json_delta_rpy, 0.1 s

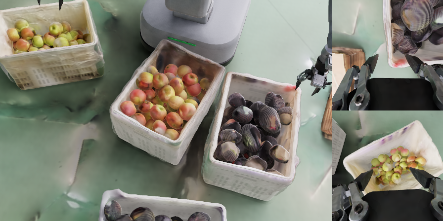R 235 -624 404, 39 -4 -92, 11 -99 9, 101. L 239 632 344, 18 -5 -98, 1 -100 5, 75. Camera 1193 262 1496, -48 -13 -86, -33 94 4

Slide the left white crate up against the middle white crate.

{"right": {"grip": 1.00}, "left": {"position": {"x": 13.8, "y": 2.1, "z": 2.3}, "rotation": {"roll": 0.2, "pitch": 0.5, "yaw": 0.5}, "grip": 0.72}}
